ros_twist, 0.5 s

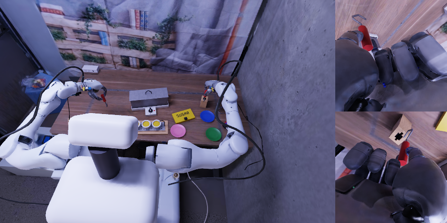R 639 -396 187, 7 7 -100, -99 16 -6, 17, tips -46 -151 237, -44 -175 237, -19 -135 144, 4 -133 147, 21 -137 140. L 486 296 235, 6 8 -99, 99 -16 4, 15, tips -77 155 214, -79 182 216, -35 142 114, -14 141 109, 7 145 107. Camera -238 -211 1100, 60 6 -80, 10 -100 0

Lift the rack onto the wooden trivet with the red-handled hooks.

right_twist: {linear: {x: 0.029, y: -0.034, z: -0.003}, angular: {x: -0.01, y: 0.01, z: -0.02}}
right_gripper: {position: 0.008}
right_thumb: {thumb_x: 0.000, thumb_y: 0.000, thumb_z: 0.000}
right_index: {index_x: 0.000, index_y: 0.000, index_z: 0.000}
right_middle: {middle_x: 0.000, middle_y: 0.000, middle_z: 0.000}
right_ring: {ring_x: 0.000, ring_y: 0.000, ring_z: 0.000}
right_little: {little_x: 0.000, little_y: 0.000, little_z: 0.000}
left_twist: {linear: {x: -0.113, y: 0.238, z: -0.031}, angular: {x: 0.00, y: 0.01, z: 0.10}}
left_gripper: {position: 0.009}
left_thumb: {thumb_x: 0.000, thumb_y: 0.000, thumb_z: 0.000}
left_index: {index_x: 0.000, index_y: 0.000, index_z: 0.000}
left_middle: {middle_x: 0.000, middle_y: 0.000, middle_z: 0.000}
left_ring: {ring_x: 0.000, ring_y: 0.000, ring_z: 0.000}
left_little: {little_x: 0.000, little_y: 0.000, little_z: 0.000}
